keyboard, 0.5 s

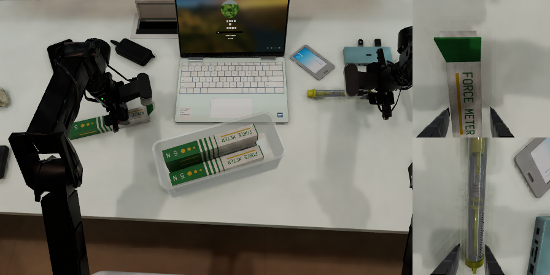R 353 823 532, -25 92 29, 2 -29 96, 26. L -270 811 482, 17 98 0, 23 -4 -97, 43. Camera 850, -6 89 45, 100 7 0

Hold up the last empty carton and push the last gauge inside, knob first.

R> a3 f7 w2 x22 L> d1 f9 s2 e1 x14
